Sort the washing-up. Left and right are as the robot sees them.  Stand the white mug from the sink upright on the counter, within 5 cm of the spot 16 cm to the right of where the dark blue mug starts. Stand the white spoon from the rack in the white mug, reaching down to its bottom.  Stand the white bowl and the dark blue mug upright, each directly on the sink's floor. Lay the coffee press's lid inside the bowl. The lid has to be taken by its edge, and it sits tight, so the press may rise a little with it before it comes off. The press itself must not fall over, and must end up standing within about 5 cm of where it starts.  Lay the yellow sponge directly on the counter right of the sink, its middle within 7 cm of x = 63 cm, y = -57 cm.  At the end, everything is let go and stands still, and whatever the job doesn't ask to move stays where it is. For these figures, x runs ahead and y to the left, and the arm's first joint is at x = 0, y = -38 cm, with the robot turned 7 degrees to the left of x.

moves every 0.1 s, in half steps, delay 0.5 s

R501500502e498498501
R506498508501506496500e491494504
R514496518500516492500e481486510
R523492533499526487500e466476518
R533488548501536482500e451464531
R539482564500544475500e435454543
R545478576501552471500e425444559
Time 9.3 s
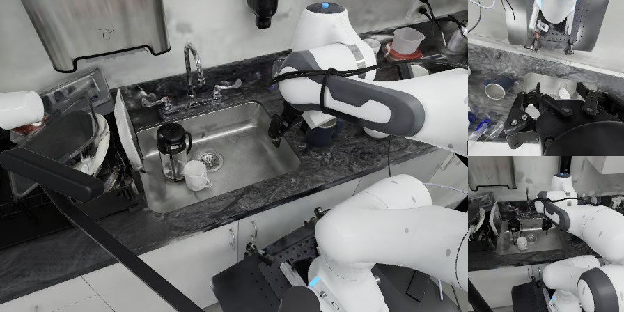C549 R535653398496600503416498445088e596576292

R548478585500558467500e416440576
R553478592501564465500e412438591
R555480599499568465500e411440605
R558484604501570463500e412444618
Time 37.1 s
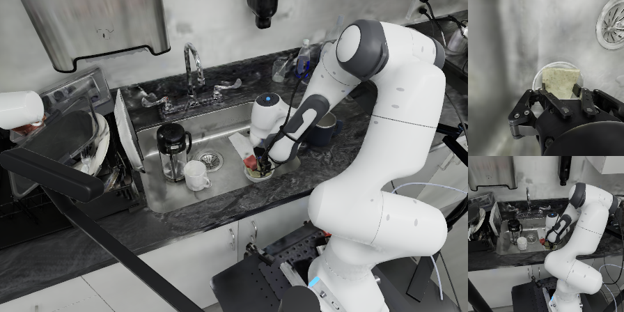C549 R522741443500600500458500591067e578588396

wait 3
R500478500
R500460500
R499420504
R499382510
R513350530501498494490
R530334543503496488490
R553342565502496484490
R567354583502494484490
R581380610504494485490
R585402627503496488490
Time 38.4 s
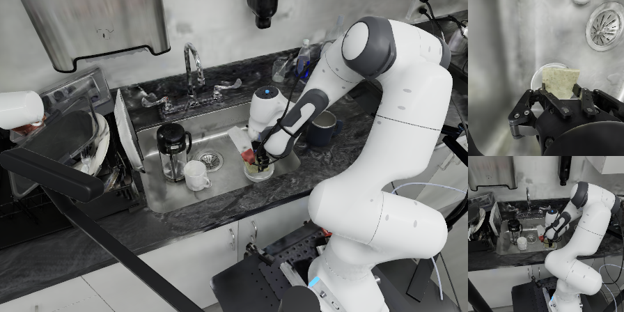C549 R520733446498600499459500591067e579585393

R591430635502496490490
R593452637500496492490
R584480629499496496490
R573502624499494498490
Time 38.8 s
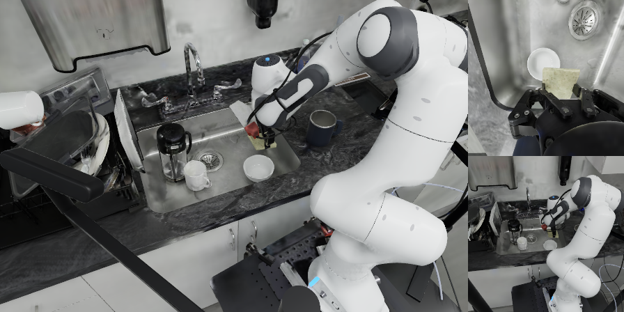C549 R527712457506600501459501591067e580575382

R555520605498494500490
R542530592498494501490
R523538564497494503490
R509540544497492503490
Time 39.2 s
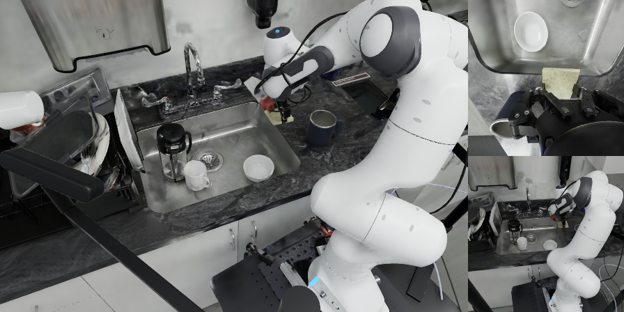C549 R543700476516599506460501592067e581575381

R499536527497492503490
R493530519498492501490
R492516516500494502490
R492506516499494504490
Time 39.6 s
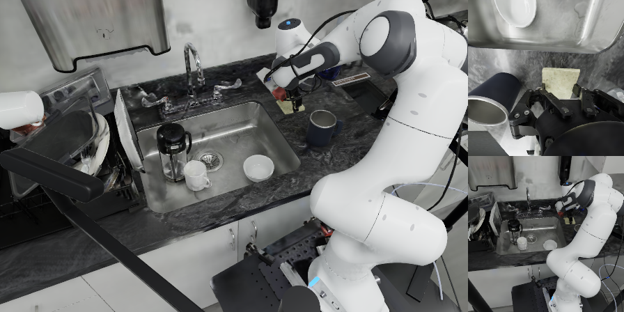C549 R554702490518598507460501592067e585582388

R494498517
R496496517
R496496515
R494498515
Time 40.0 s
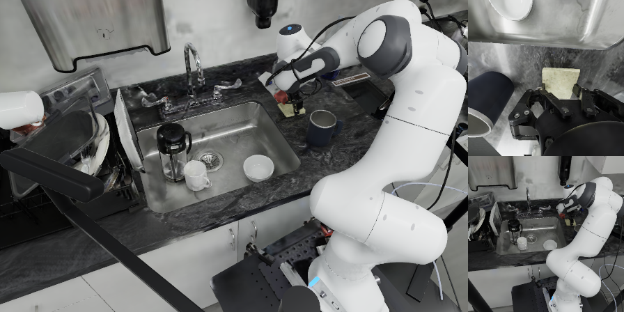C549 R555708492518598505459503591067e586586392

R495500513
R494500509
R493502502
R494500499
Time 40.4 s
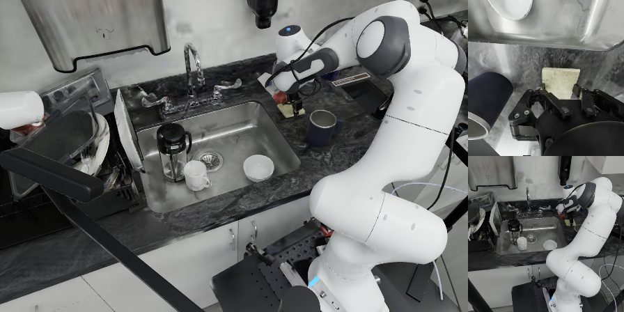C549 R555709493518598506459502591067e586587393

R495498497
R497496495
R499496496
R501496496
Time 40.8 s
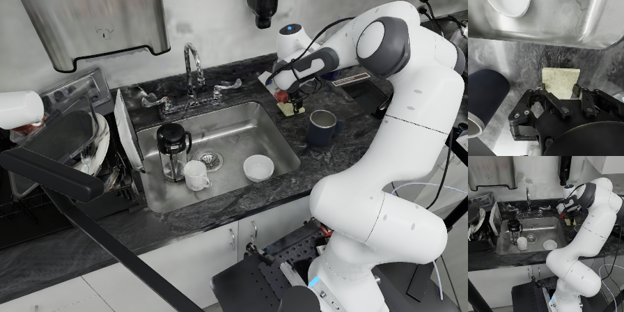C549 R555709495517598506457502590067e586588394

R503498497
R503498497
R503498497
R501498496
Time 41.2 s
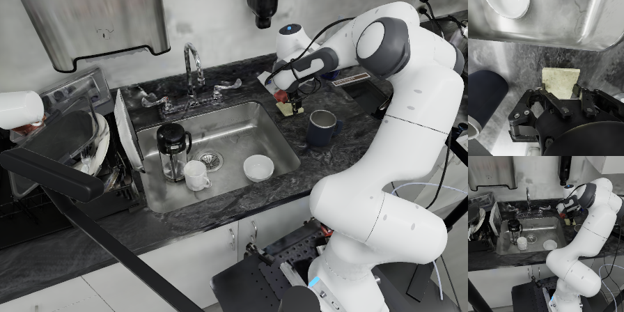C549 R554709495516598506457502590067e586588394

R501498496
R501498496
hold
hold
